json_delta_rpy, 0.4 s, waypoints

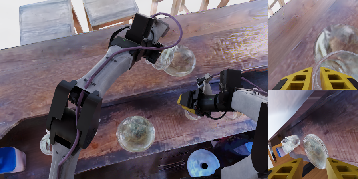R 288 -178 152, 25 69 -68, -25 -63 -74, 29. L 485 -100 224, 42 -53 -74, -69 -71 13, 9. Camera 50 17 940, 36 -3 -93, -8 -100 0

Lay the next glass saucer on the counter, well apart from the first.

{"right": {"position": {"x": -70.3, "y": 57.6, "z": -65.5}, "rotation": {"roll": 0.0, "pitch": -0.4, "yaw": 18.8}, "grip": 0.32}, "left": {"position": {"x": -5.7, "y": -12.6, "z": 6.7}, "rotation": {"roll": -2.3, "pitch": 0.2, "yaw": -5.1}, "grip": 0.00}}
